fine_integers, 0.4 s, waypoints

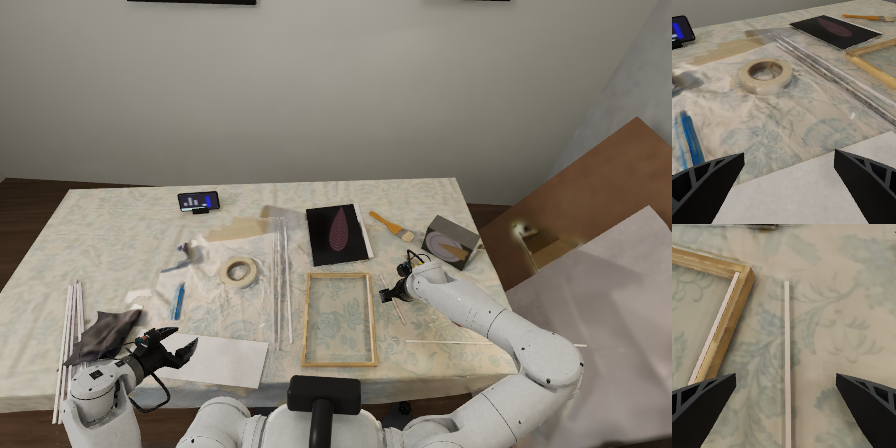R 476 -191 47, 35 24 -91, 39 -92 -9, 80. L 260 422 124, 77 -29 -57, -36 -93 0, 80. Camera -88 -28 1056, 65 4 -76, 7 -100 0
47554,-19082,4687,-28556,-5508,-5872,8000,26014,42229,12379,26029,-4872,13590,8000

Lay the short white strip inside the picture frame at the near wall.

47780,-19096,4193,-29701,-5971,-5147,8000,26014,42229,12379,26029,-4872,13590,8000
